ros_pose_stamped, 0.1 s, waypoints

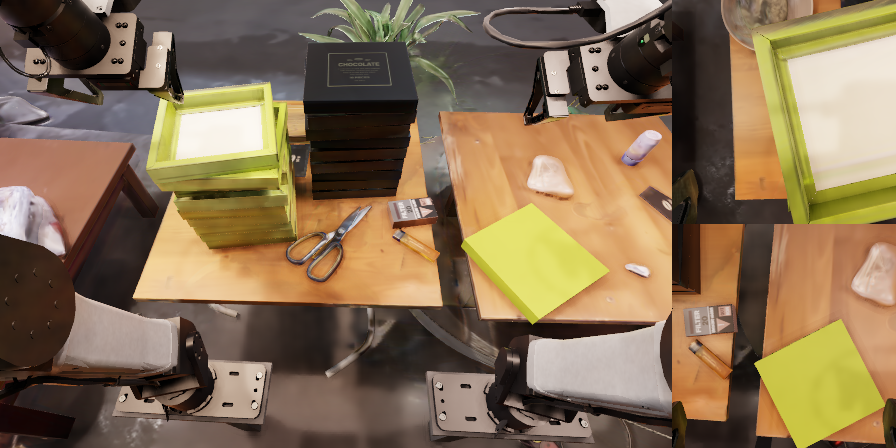R 276 -254 295, 43 5 -90, 11 -99 0, 98. L 274 271 309, 43 1 -90, 4 -100 1, 98. Camera -85 8 559, 58 4 -82, 5 -100 -1
right_pose: {position: {x: 0.2757, y: -0.2536, z: 0.2949}, orientation: {x: -0.974, y: -0.052, z: -0.221, w: 0.013}}
right_gripper: {position: 0.0982}
left_pose: {position: {x: 0.2737, y: 0.2711, z: 0.3091}, orientation: {x: -0.975, y: -0.018, z: -0.219, w: 0.001}}
left_gripper: {position: 0.0982}

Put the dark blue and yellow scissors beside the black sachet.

right_pose: {position: {x: 0.2795, y: -0.2322, z: 0.2693}, orientation: {x: -0.961, y: -0.174, z: -0.213, w: 0.040}}
